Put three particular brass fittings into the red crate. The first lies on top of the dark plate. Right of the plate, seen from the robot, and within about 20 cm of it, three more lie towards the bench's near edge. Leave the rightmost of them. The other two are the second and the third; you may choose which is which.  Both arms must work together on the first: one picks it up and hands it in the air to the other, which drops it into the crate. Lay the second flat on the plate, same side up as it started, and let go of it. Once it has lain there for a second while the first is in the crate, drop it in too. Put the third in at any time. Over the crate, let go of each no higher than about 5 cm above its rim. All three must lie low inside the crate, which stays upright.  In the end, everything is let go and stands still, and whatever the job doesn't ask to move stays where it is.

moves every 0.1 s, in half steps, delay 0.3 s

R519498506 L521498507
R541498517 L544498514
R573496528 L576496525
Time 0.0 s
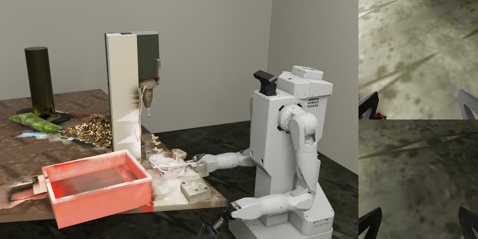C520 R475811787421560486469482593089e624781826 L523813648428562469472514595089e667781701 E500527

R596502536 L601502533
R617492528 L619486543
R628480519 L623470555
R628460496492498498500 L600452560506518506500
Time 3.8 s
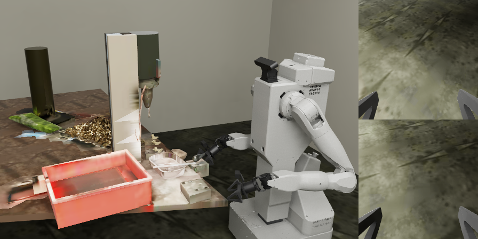C520 R527762776422554470464499593089e670752830 L560759678413547518520500598089e713746689 E500527

R500454500e500454500 L500456500e500454500
R498452499e500454500 L500456500e500454500
R498454499e500456500 L500456500e500456500
R498454499e500456500 L500454500e500456500
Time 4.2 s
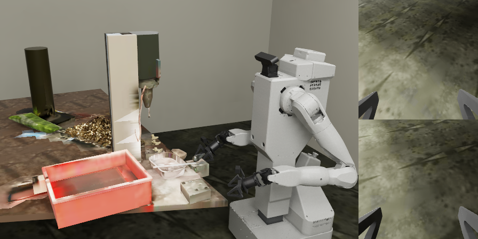C520 R527755776421554470464499593089e670745830 L560752678413547518520500598089e713739689 E500527

R498454499e500456500 L500454500e500456500
R498452499e500454500 L500456500e500456500
R500452500e500454500 L500456500e500454500
R500454500e502454501 L500454500e500456500
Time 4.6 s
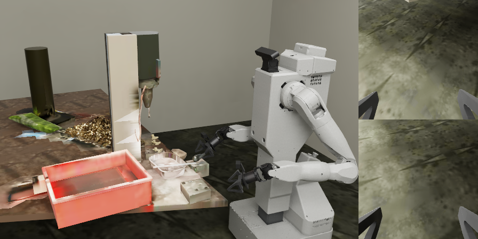C520 R527748776421554470464499593089e670738830 L560745678413547518520500598089e713732689 E500527

R499456502e502454501 L500454500e500456500
R499454502e500456500 L500456500e500456500
R500454500e500456500 L500456500e501456498
R500454500e500454500 L500456500e500454500
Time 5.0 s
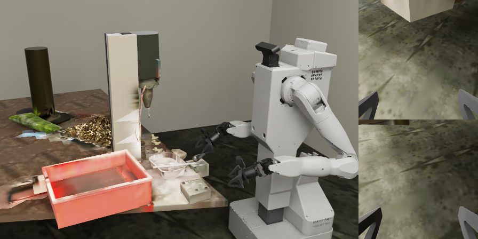C520 R527741776421554470464499593089e670731830 L560738679413547518520500598089e713725689 E500527

R500454500e500454500 L498456499e500454500
R498454499e500454500 L500454500e500454500
R500454500e500456500 L500454500e500456500
R499454502e500456500 L500454500e500456500
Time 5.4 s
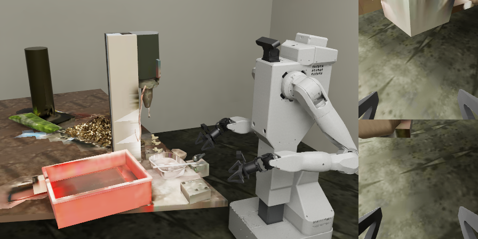C520 R527734776421554470464499593089e670724830 L560731679413547518520500598089e713718689 E500527

R499456502e500454500 L500456500e500456500
R500454500e500454500 L500456500e500454500
R498454499e500454500 L500456500e500454500
R498454499e500454500 L500454500e500456500
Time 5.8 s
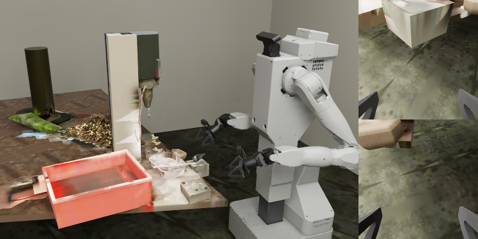C520 R527727776421554470464499593089e670717830 L560724679413547518520500598089e713711689 E500527

R500454500e500456500 L500454500e500456500
R500454500e502454501 L500456500e500456500
R499454502e502454501 L500456500e500456500
R500454500e500454500 L500456500e500454500
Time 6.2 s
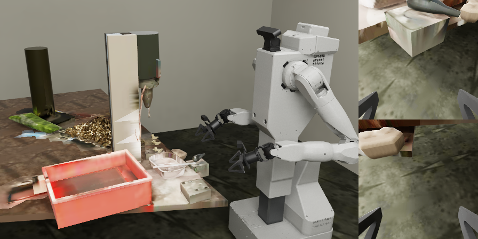C520 R527720776421554470464499593089e670710830 L560717679413547518520500598089e713704689 E500527

R500454500e502454501 L500454500e500456500
R500454500e500454500 L500454500e500456500
R500454500e500456500 L500456500e500456500
R500454500e500454500 L498456499e500456500
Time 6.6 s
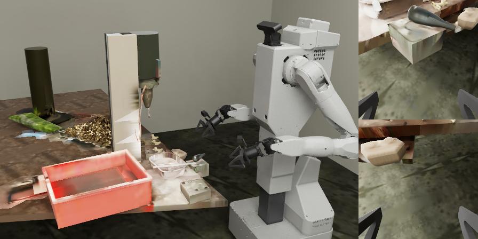C520 R527713776421554470464499593089e670703830 L560710679413547518520500598089e713697689 E500527

R500454500e500454500 L500456500e500454500
R500454500e500454500 L500454500e500454500
R500454500e500456500 L498454499e500456500
R497454501e500456500 L500454500e500456500
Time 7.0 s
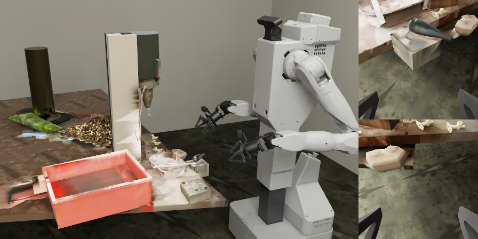C520 R527706776421554470464499593089e670696830 L560703679413547518520500598089e713690689 E500527

R500456500e500456500 L500454500e500456500
R500454500e500454500 L500454500e500454500
R500454500e502454501 L500456500e500454500
R500454500e500454500 L500456500e500454500
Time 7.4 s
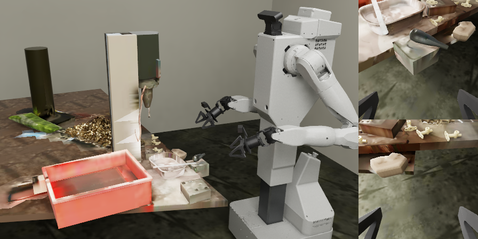C520 R527699776421554470464499593089e670689830 L560696679413547518520500598089e713683689 E500527

R500454500e500454500 L500456500e500456500
R500456500e500456500 L500454500e500456500
R500454500e500456500 L500454500e500456500
R500454500e500454500 L498456499e500456500
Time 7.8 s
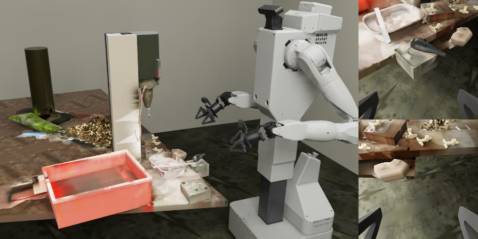C520 R527692776421554470464499593089e670682830 L560689679413547518520500598089e713676689 E500527

R498454499e500454500 L498456499e500454500
R500466500e500466500 L500466500e500466500
R500482500e500480500 L498480499e500482500
R500494500e500492500 L498492499e500492500
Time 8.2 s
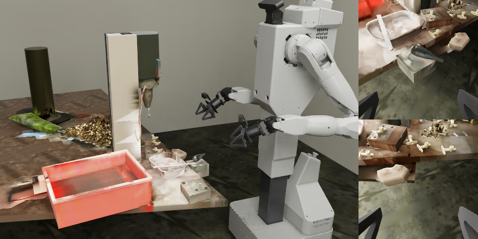C520 R527685776421554470464499593089e670676830 L560682679413547518520500598089e713670689 E500527

Re500496500 L498496499e500496500
Re500496500 L498496499e500498500
Re502496501 L500496500e500498500
L500496500
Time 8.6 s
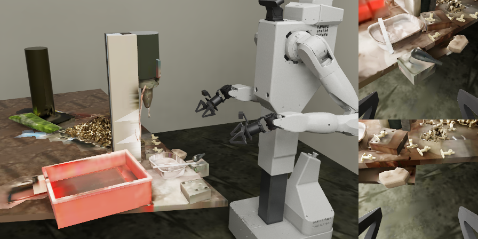C520 R527683776421554470464499593089e670673830 L560680679413547518520500598089e713667689 E499532

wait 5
E471647
E471647
E484606
E499532
hold
hold
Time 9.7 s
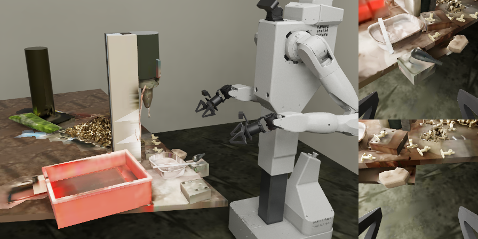C520 R527683776421554470464499593089e670673830 L560680679413547518520500598089e713667689 E494551

B504502500
B509505500
B513507501
B516509500
B518509500
B518509500
